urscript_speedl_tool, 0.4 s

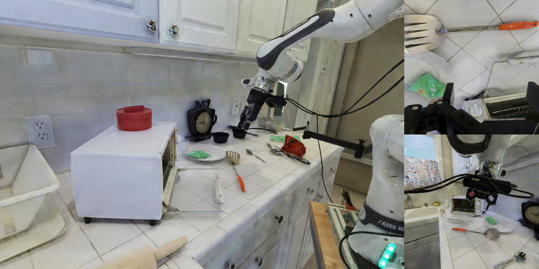R 172 238 868, -39 89 -22, 7 -21 -97, 87. Camera 418, 1 29 96, 100 -4 0

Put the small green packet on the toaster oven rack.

speedl(in_tool([-0.136, -0.171, 0.134, -0.31, -0.36, -0.84]), a=5)
rq_move(2)
